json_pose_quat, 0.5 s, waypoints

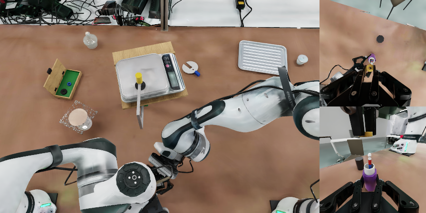R 66 60 48, -75 53 -40, 58 81 -1, 41. L 64 60 183, 1 -1 -100, -29 96 -1, 26. Camera 3 0 1023, 42 2 -91, 3 -100 -1
{"right": {"position": [0.066, 0.060, 0.048], "rotation": [0.522, -0.258, -0.796, -0.165], "gripper": 0.041}, "left": {"position": [0.064, 0.060, 0.183], "rotation": [0.003, -0.144, 0.990, -0.004], "gripper": 0.026}}

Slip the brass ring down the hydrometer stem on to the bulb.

{"right": {"gripper": 0.000}, "left": {"position": [0.065, 0.060, 0.161], "rotation": [-0.002, -0.144, 0.990, 0.001], "gripper": 0.000}}
